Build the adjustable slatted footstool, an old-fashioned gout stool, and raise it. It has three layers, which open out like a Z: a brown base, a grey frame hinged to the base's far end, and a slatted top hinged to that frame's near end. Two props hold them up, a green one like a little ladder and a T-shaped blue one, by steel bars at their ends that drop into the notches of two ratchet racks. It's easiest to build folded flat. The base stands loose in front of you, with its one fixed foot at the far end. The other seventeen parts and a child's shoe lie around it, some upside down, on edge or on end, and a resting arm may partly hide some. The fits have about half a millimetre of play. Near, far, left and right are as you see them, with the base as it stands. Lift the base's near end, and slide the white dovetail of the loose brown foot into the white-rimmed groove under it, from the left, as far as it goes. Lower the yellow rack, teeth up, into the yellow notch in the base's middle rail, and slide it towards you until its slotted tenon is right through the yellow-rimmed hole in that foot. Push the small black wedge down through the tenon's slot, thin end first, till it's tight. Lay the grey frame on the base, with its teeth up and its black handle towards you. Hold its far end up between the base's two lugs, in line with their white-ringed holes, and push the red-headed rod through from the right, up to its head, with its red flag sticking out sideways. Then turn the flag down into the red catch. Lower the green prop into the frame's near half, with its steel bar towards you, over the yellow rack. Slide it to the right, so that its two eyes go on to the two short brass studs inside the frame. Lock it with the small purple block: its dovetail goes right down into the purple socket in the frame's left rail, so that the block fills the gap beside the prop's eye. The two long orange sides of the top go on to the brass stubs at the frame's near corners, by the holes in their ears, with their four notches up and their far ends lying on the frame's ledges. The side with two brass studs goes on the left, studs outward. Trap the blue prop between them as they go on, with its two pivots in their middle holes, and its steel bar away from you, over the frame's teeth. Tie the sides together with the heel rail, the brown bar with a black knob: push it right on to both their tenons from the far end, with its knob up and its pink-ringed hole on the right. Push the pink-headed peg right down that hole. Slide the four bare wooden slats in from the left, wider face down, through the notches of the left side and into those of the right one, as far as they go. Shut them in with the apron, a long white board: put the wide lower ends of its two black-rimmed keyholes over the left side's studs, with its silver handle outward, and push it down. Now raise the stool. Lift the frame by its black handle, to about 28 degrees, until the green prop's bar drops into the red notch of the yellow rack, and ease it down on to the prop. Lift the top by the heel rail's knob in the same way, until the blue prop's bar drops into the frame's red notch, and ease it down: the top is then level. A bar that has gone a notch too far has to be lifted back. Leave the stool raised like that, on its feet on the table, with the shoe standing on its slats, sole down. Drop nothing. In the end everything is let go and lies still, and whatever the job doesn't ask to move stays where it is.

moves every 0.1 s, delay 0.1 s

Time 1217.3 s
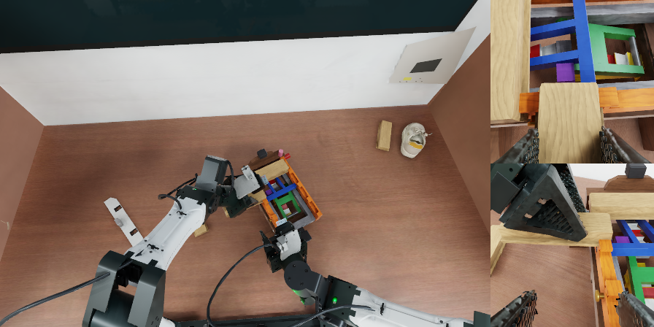C562 R515678297458535584590501544050 L506685323565571527540498408038

L514500507
L514500507
L514500507
L514500507
L514500507
L511500506502498500519
L508500504502497500519
L505500502502496500516
L492502505501492501500
L488503503501492502500
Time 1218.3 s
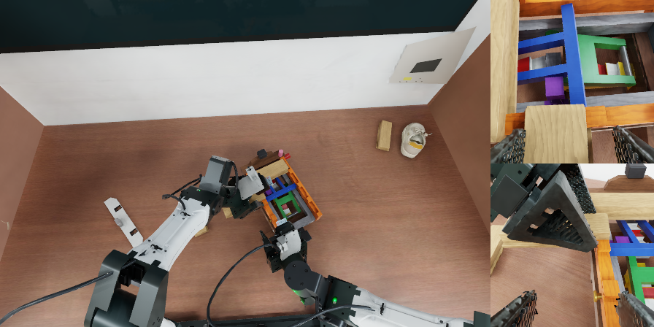C562 R515678297458535584590501544050 L510685322567569525538497407056

L487503502501491503500
L487502502501492503500
L487502503501492503500
L488502503501493503500
